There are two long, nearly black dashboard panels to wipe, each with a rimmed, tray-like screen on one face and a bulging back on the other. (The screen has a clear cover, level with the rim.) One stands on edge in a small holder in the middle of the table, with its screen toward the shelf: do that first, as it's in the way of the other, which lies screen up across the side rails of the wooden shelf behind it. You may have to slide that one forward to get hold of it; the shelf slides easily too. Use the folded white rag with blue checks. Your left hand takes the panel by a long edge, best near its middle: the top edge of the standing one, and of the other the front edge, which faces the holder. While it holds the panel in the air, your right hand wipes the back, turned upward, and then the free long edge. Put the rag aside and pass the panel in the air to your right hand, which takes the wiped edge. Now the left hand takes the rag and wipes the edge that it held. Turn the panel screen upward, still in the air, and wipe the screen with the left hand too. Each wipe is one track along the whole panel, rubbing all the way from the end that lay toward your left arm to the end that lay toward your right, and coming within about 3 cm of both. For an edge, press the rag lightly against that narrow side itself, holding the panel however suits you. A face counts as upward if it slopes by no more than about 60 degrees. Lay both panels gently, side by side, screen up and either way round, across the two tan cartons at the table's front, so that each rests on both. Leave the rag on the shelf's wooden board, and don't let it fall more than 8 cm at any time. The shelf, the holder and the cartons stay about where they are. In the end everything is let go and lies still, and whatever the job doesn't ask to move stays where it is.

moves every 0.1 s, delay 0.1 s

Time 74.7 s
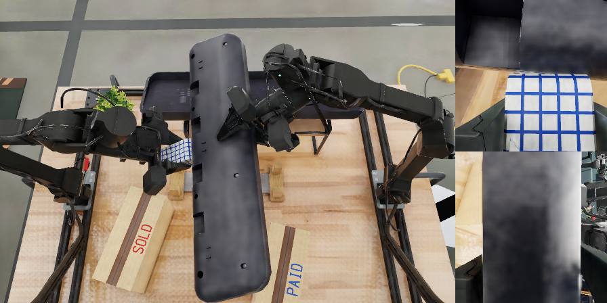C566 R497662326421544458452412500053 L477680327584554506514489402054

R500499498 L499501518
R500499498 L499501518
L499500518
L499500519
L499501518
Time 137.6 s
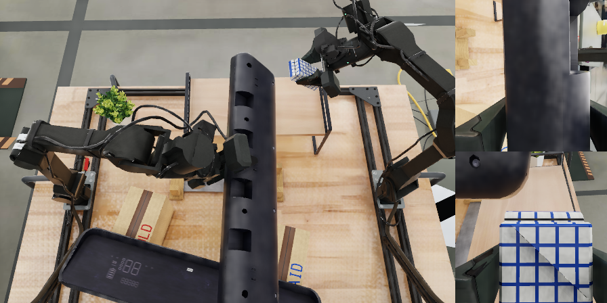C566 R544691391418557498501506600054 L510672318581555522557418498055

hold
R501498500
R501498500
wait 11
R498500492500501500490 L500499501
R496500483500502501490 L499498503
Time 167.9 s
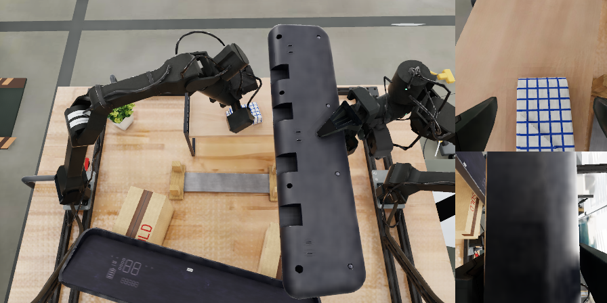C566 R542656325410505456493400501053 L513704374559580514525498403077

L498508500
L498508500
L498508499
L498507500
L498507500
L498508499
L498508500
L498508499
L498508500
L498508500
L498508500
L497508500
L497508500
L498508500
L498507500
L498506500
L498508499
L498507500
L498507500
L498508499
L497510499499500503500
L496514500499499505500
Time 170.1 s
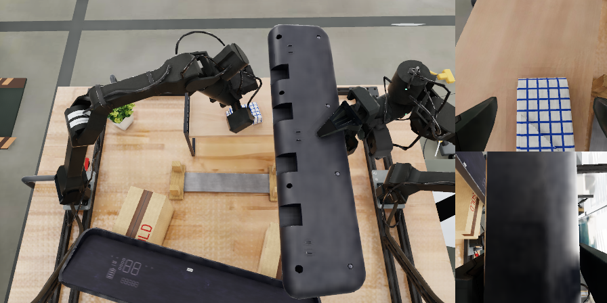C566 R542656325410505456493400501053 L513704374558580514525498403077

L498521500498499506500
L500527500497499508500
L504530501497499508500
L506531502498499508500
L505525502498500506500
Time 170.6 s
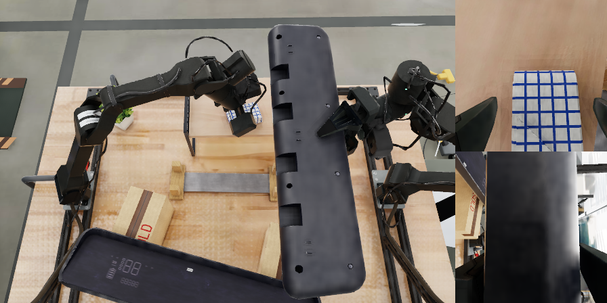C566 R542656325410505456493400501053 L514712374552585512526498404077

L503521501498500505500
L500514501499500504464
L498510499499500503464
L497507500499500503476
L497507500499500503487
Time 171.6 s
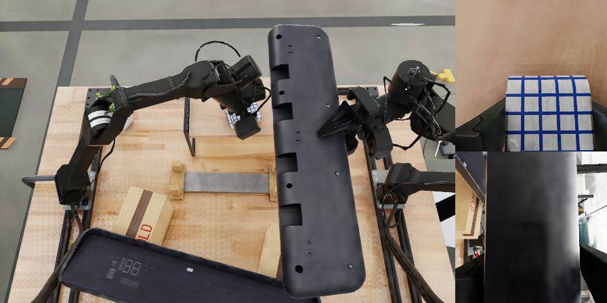C566 R542656325410505456493400501053 L516717374549586511526498404054

L497507499
L497507500
L497507500
L497508500
L497508499499500503490
L497507500
L498507499
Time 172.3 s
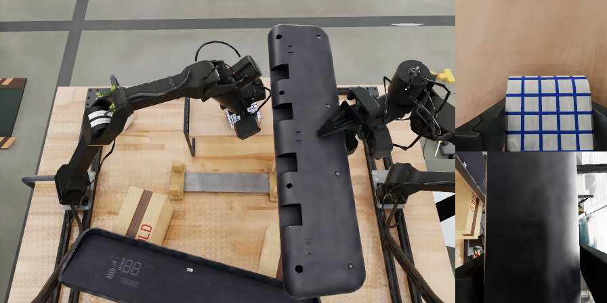C566 R542656325410505456493400501053 L516717374549587511526498404054

L498507499
L497507500
L497507500
L497508500
L497508500
L497507499
L497507499
L497508499
L497507499
L497507499
L497507499
L495502496
L492498493
L493492478500499503490
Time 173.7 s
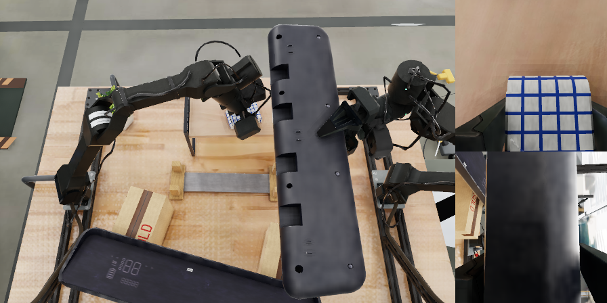C566 R542656325410505456493400501053 L515716373549587511526498404054

L495490464501499503490
L498492447502499503490
L500494438502499502490
L498497434503499502490
L496497433503499501490
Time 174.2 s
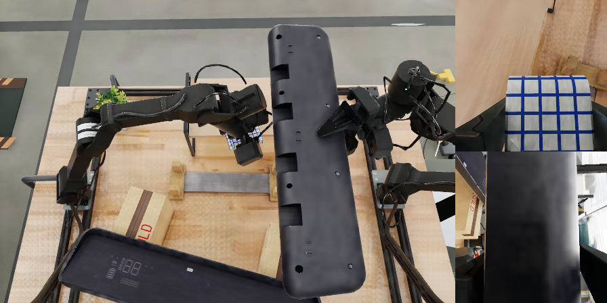C566 R542656325410505456493400501053 L515709350548586515527502404054

L491497434503499500490
R499501500500500499490 L488496435504499499490
R492501500500500497490 L484495435504499498490
R485501500500500496490 L482494436504499497490
R475503500500500493490 L477493438503499496490
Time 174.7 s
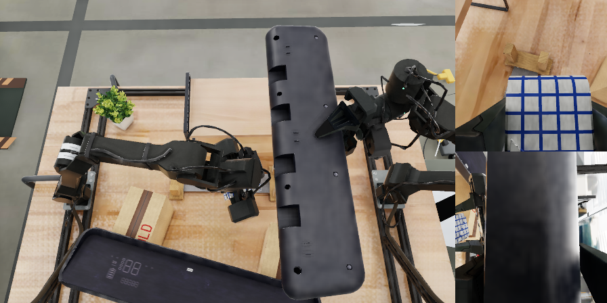C566 R540656325411508456491400501053 L511703316552583521528507404054

R469503499500501491490 L474492439503500495490
R465503499501501491490 L469491442502500494490
R464503499501500491490 L467490444502500493490
R463504500500500490490 L463490446501501492490
R463504500500500490490 L461489448501502491490
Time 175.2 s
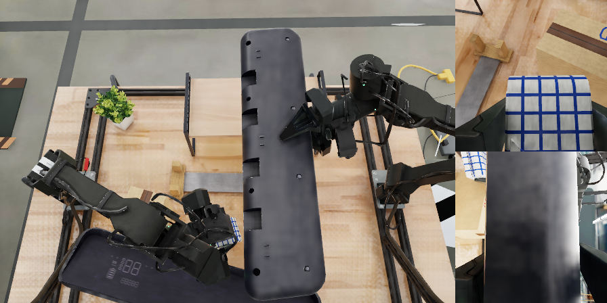C566 R524659325413522457475403500053 L498696285563574523528506404054

R463503499500500490490 L457488451500502490490
R464503499500500490490 L455488453499502489490
R464503499500500491490 L454487458497503489490
R465503499500500491490 L453486461496504489490
R471502499500500492490 L466487471497503491490
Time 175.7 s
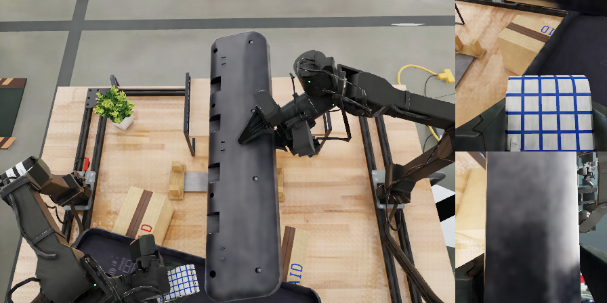C566 R505662324418538457458409500053 L476687260578560516523496403054

R478501499500500494490 L479488479498502492490
R487500499500500497490 L498490491500501496490
R494499499 L508493496
L512496500
R501498499 L509500500
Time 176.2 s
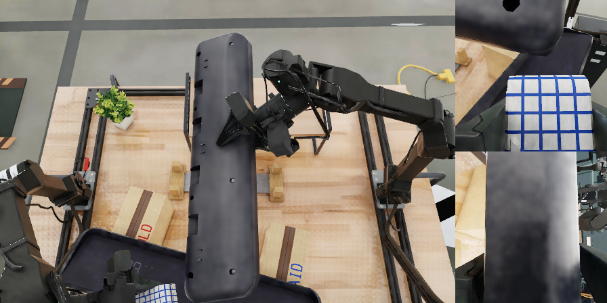C566 R496663324421544457451413500053 L471679252585552511520489403054

R501498499 L504503500
L502505501
L500506501
R501497500 L500506501
L500505501
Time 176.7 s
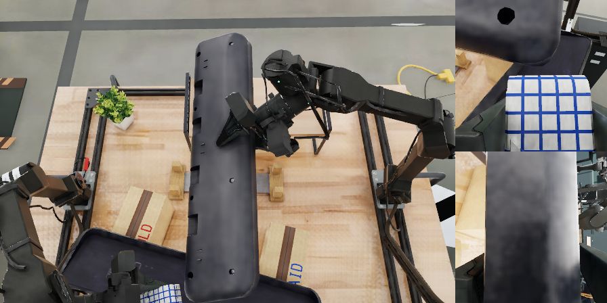C566 R496663324421544457451413500053 L473678251585552511520489403054

L500506501
L500505501
L500506501
L500505501
L500505501
L500505501
L500505501
L500506501
L500505501
L499506501
L500505501
L500506500
L500505501
L500506501
L500506501
L500505501
L500506501
L500505501
L500506501
L500506501
L509509502
L520513504
L517509503
L509505501
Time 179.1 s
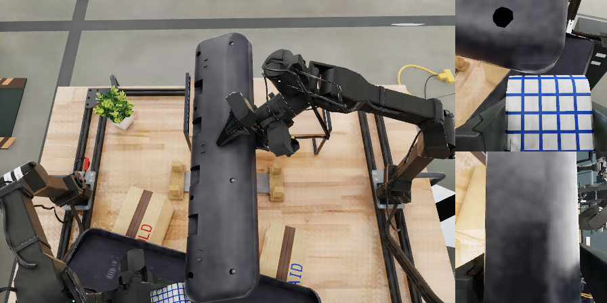C566 R497663324421544457451413500053 L477680252585552511520489403054

L503503500
L501505501
L500506502
L500506501
L501505501
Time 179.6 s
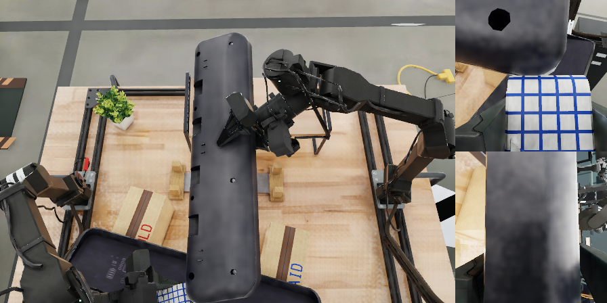C566 R497663324421544457451413500053 L479680252584552511520489403054

L500505501
L500506501
L500507501
L500505501
L500506501
L500506501
L500505501
L500506501
L500505501
L500506501
L500505501
L500505501
L500505501
L500506501
L500505501
L500506501
L500506501
L500506501
L500505501
L500506501
L500504501
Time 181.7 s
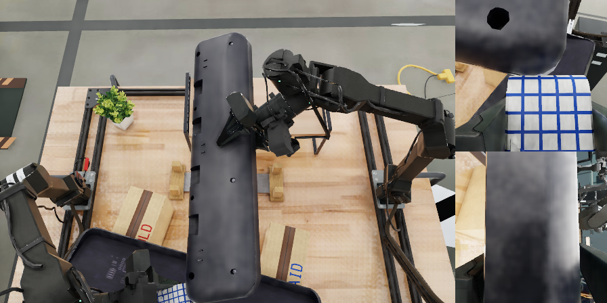C566 R497663324421544457451413500053 L479680252584553511520489402054

L500504501
L500504501
L500504501
L503502501501500501490
L506500501
L504501501
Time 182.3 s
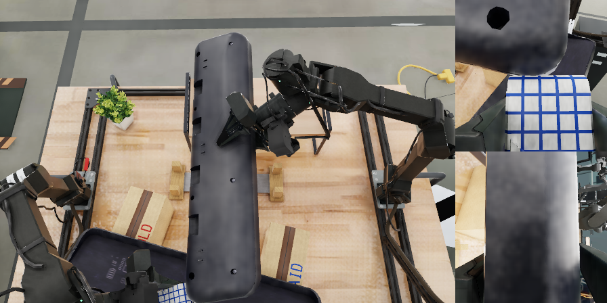C566 R497663324421544457451413500053 L479680252584553511519489402054

L501502501
L500503501
L500504501
L500504500
L500504500
L500503501
L501503501
L500503501
L500503501
L500503501
L500504501
L500503501
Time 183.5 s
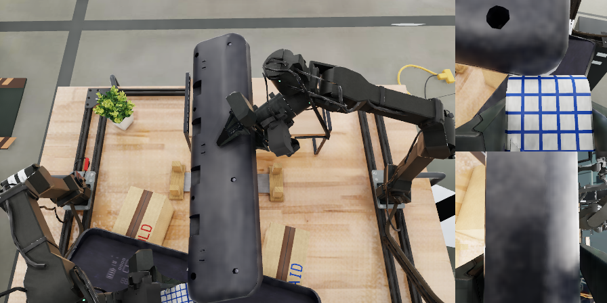C566 R497663324421544457451413500053 L480680252584553511519490402054

L500503501
L500502501
L500502501
L500504500
L500503500
L500503501
L501504501
L501503501
L500503501
L500503501
L500504501
L500503501
L500503501
L501504502501499500490
L502505503502498501490
L501505507502499501490
L500504512502501501490
L499504515503503500490
L499503517503503500490
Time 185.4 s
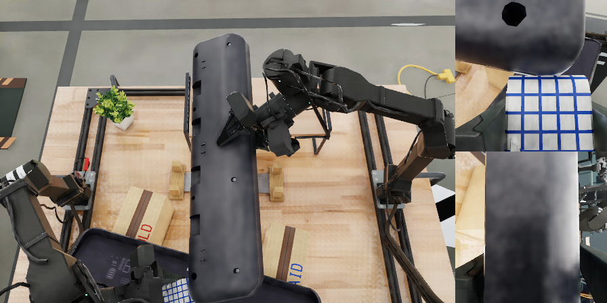C566 R497663324421544457451413500053 L480681255584553511519491402054

L499503517503503501490
L499503517503503501490
L499503517503503501490
L500503517503503501490
L500503517502503501490
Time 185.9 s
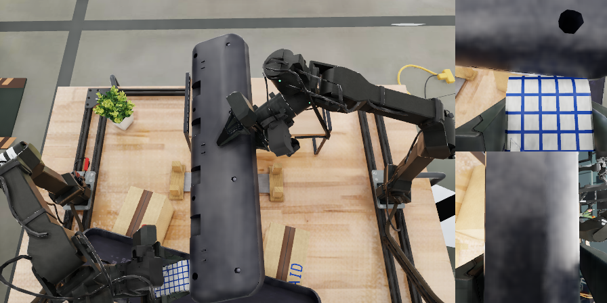C566 R497663324421544457451413500053 L480680264585553508514494401054

L501503517503502501490
L500503518
L500504518
L499503518500499500490
L499503518
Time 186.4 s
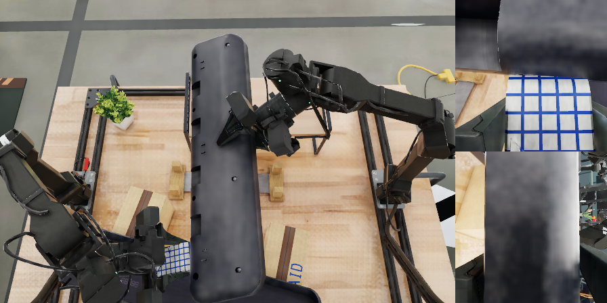C566 R497663324421544457451413500053 L480680272585552507511495401054

L500503518
L500504518
L499504518500499501490
L499503518
L499503517
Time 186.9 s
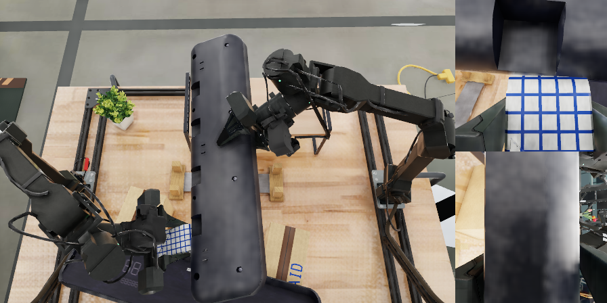C566 R497663324421544457452413500053 L480680281585552507512494401054

L500504517501499501490
L499503518
L499503519500498501490
L499503518
L500504518
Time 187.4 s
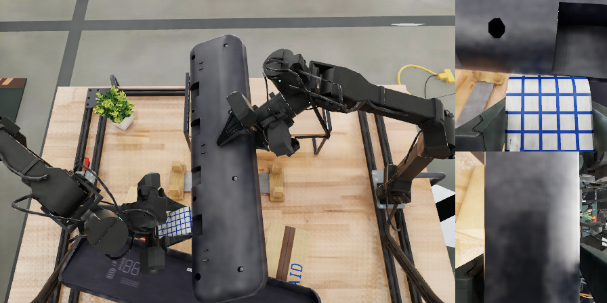C566 R497663324421544457452413500053 L480680290585552508514493401054

L500504518
L499503518
L499503518500498501490
L498503518
L499503518
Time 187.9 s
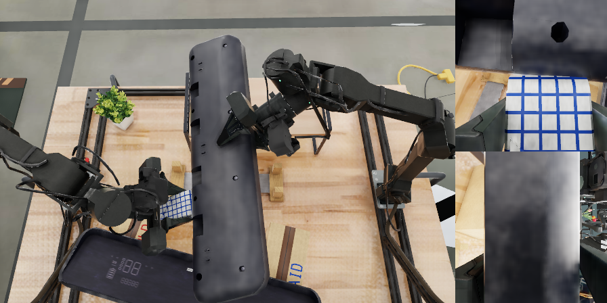C566 R497663324421544457452413500053 L479680298585553509515492401054

L499503518
L499503518
L499503518
L499503518
L499502519
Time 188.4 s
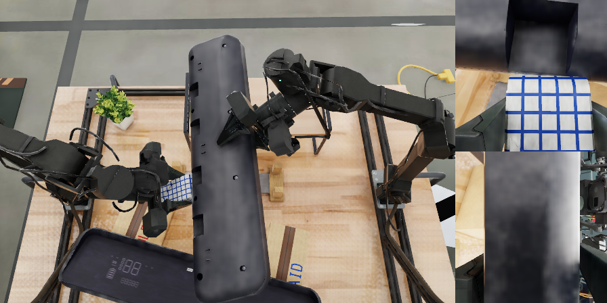C566 R497663324421544457452412500053 L479680307584553509516492402054

L499502518
L499502518
L499503518
L499503517
L500502515
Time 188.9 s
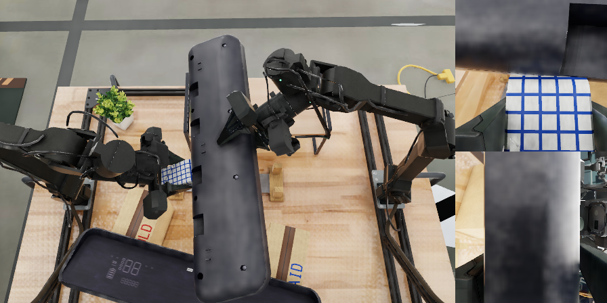C566 R497662324421544457452412500053 L478680315584553508515492401054

L500502514
L500502512
L499502511
L500501509
L500502508
